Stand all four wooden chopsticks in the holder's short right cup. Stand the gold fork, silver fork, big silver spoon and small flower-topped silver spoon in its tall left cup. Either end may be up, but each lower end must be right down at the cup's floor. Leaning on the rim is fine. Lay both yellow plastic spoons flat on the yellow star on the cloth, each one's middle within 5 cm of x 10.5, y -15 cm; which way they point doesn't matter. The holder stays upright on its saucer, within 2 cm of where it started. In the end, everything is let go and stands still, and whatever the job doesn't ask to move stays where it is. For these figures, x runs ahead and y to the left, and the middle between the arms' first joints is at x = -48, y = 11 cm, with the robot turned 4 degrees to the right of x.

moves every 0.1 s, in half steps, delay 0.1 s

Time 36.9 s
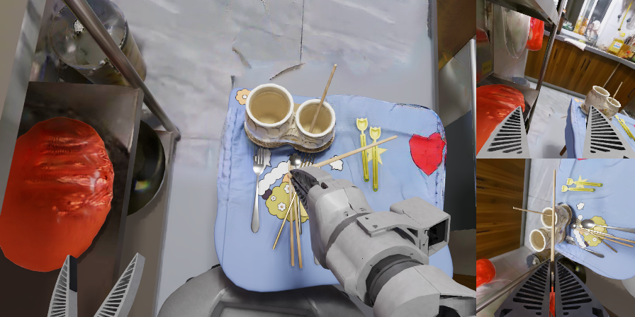C576 R511647277470579553508558419005e608560202 L435661244508538592596471504119e438605084

R521430563499522536496
R519432563499520536496
R519438559497520536496
R521442557495520537496
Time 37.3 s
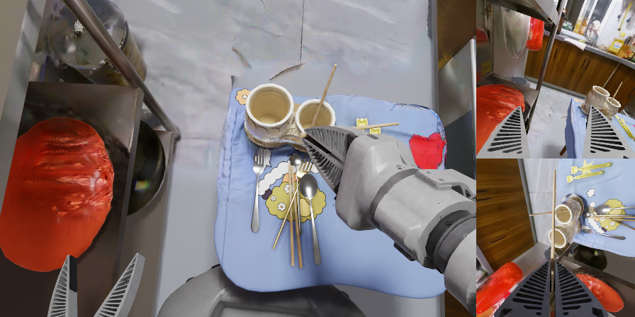C576 R515634289459571558482556419005e615565191 L435661244508538592596471504119e438605084

R518452553493518537496
R518456553493518539496
R518460551491516539496
R518464549491516537496
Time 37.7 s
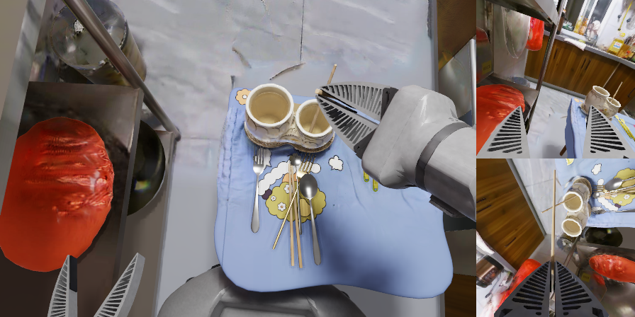C576 R519625298451563560461546420005e617568186 L435661244508538592596471504119e438605084

R518470549491516537496
R516476547489514537496
R515482543489512537496
R513488541489512537496
